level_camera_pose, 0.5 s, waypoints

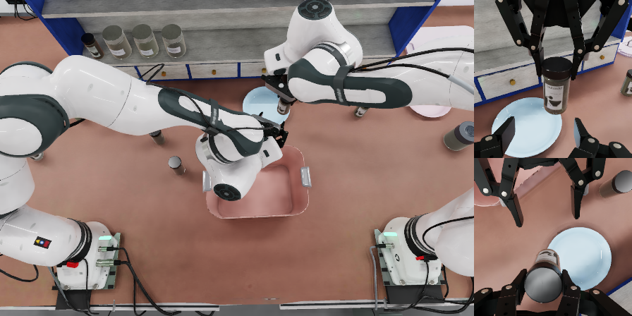R 153 821 510, -1 100 0, -82 -1 57, 45. L 107 856 449, 39 45 80, 90 0 -44, 72. Camera 1045, -1 94 35, 100 1 0
R538705378499600500418499557045 L527714362539545580590500456072

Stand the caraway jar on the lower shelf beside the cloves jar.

R535704379500600501411499545006 L527714362539545580590501456072
